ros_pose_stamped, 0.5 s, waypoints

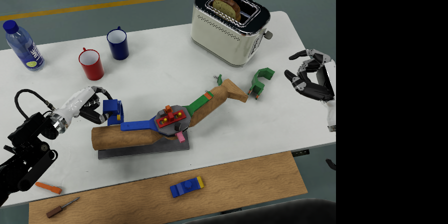R 417 -287 378, 37 82 44, 78 -53 33, 25, tips -59 126 175, -65 174 194, -64 126 142, -82 132 131, -102 138 120. L 521 127 139, -5 -87 -49, 99 -9 5, 36, tips 19 120 183, 21 193 193, 28 136 142, 50 141 136, 71 145 129. Camera 98 30 867, 46 -8 -89, -17 -99 0
right_pose: {position: {x: 0.4173, y: -0.2874, z: 0.3777}, orientation: {x: -0.383, y: -0.363, z: -0.787, w: 0.319}}
right_gripper: {position: 0.0248}
right_thumb: {thumb_x: -0.0585, thumb_y: 0.1255, thumb_z: 0.1751}
right_index: {index_x: -0.0651, index_y: 0.1741, index_z: 0.1938}
right_middle: {middle_x: -0.0635, middle_y: 0.1265, middle_z: 0.1422}
right_ring: {ring_x: -0.0825, ring_y: 0.1318, ring_z: 0.1306}
right_little: {little_x: -0.1016, little_y: 0.1375, little_z: 0.1199}
left_pose: {position: {x: 0.5210, y: 0.1273, z: 0.1390}, orientation: {x: 0.646, y: 0.574, z: -0.355, w: 0.356}}
left_gripper: {position: 0.0360}
left_thumb: {thumb_x: 0.0194, thumb_y: 0.1202, thumb_z: 0.1835}
left_index: {index_x: 0.0209, index_y: 0.1927, index_z: 0.1931}
left_middle: {middle_x: 0.0283, middle_y: 0.1358, middle_z: 0.1424}
left_ring: {ring_x: 0.0497, ring_y: 0.1407, ring_z: 0.1356}
left_little: {little_x: 0.0707, little_y: 0.1449, little_z: 0.1289}

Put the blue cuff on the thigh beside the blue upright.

right_pose: {position: {x: 0.4175, y: -0.2876, z: 0.3777}, orientation: {x: -0.383, y: -0.363, z: -0.787, w: 0.319}}
right_gripper: {position: 0.0287}
right_thumb: {thumb_x: -0.0584, thumb_y: 0.1264, thumb_z: 0.1748}
right_index: {index_x: -0.0652, index_y: 0.1738, index_z: 0.1938}
left_pose: {position: {x: 0.5057, y: 0.1278, z: 0.1398}, orientation: {x: 0.646, y: 0.574, z: -0.355, w: 0.356}}
left_gripper: {position: 0.0000}
left_index: {index_x: 0.0209, index_y: 0.1925, index_z: 0.1931}
left_middle: {middle_x: 0.0282, middle_y: 0.1358, middle_z: 0.1423}
left_ring: {ring_x: 0.0496, ring_y: 0.1407, ring_z: 0.1355}
